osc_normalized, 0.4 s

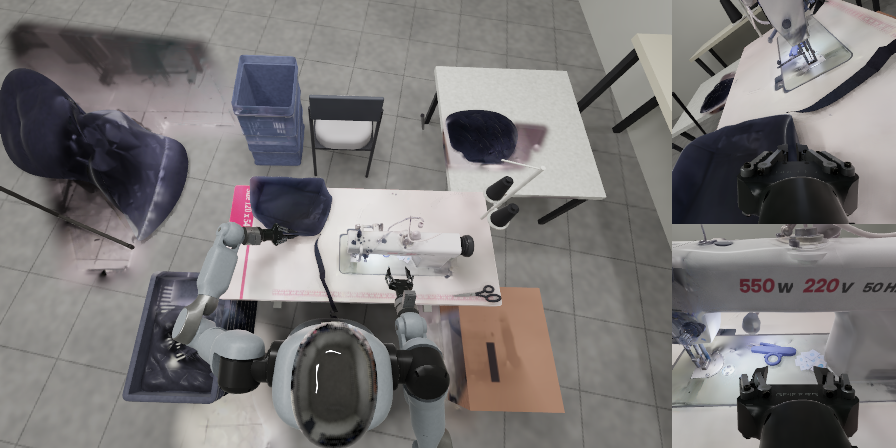R 346 -259 73, 82 -1 -57, -2 -100 -1, 67. L 493 166 35, 24 -80 -54, -87 7 -49, 13. Camera 51 9 1337, 35 -1 -94, 3 -100 2

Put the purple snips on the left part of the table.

[0.049, 0.113, -0.111, 0.003, 0.098, -0.074, -0.06, 0.000, 0.000, 0.000, 0.000, 0.000, 0.000, 1.00]
